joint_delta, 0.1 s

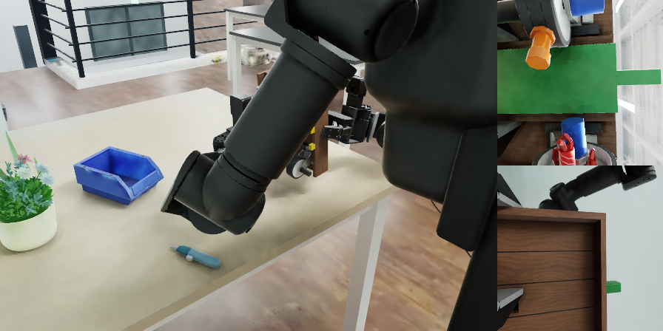R joints -3 -37 36 -91 -43 -27 64, 304 -47 172, 0 98 21, 100 0 0, 84. L joints -20 30 -51 -83 39 -23 -53, 360 -43 162, 0 -99 13, -100 0 0, 82. Camera -322 627 551, 69 -54 -47, -62 -79 0

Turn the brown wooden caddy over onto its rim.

R500500500500501500500489 L500500500501500499500459
